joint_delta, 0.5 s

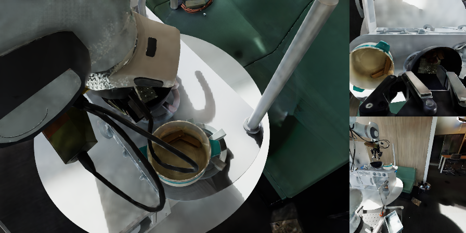R joints 2 1 -2 -101 12 111 8, 607 47 408, 13 19 -97, 18 96 22, 51. Camera 487 -178 805, 34 30 -89, 64 -77 -1

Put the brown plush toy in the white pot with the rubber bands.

R548657523694405424578501
